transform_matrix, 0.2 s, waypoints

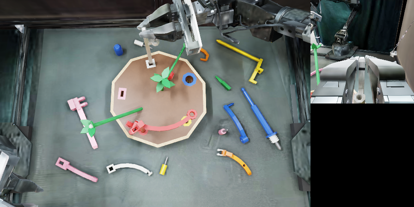R 268 34 248, -22 97 0, 97 22 2, 9. L -75 250 219, -20 -48 -86, 93 -37 -1, 24. Camera 2 5 718, 22 1 -98, -1 -100 -1
right matrix: -0.019 0.974 -0.225 0.268 -0.009 0.225 0.974 0.034 1.000 0.021 0.004 0.248; gripper: 0.009
left matrix: 0.316 0.927 -0.201 -0.075 0.795 -0.374 -0.477 0.250 -0.517 -0.010 -0.856 0.219; gripper: 0.024

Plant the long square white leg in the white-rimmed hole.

right matrix: -0.019 0.981 -0.194 0.273 -0.043 0.193 0.980 0.028 0.999 0.027 0.039 0.248; gripper: 0.000
left matrix: 0.314 0.928 -0.199 -0.076 0.808 -0.371 -0.458 0.248 -0.499 -0.017 -0.867 0.212
